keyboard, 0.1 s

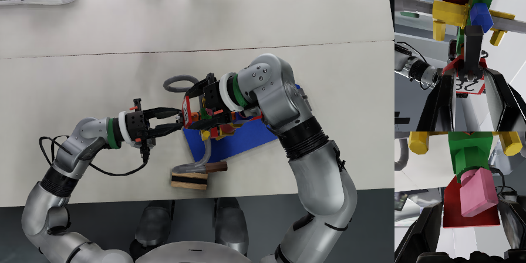R -19 601 127, -71 68 -16, 14 -9 -99, 52. L -48 633 120, 98 -7 19, -16 25 95, 22. Camera 862, -1 99 15, 100 1 0

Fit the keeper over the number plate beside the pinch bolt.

R> x42 L> i3 e1 x22
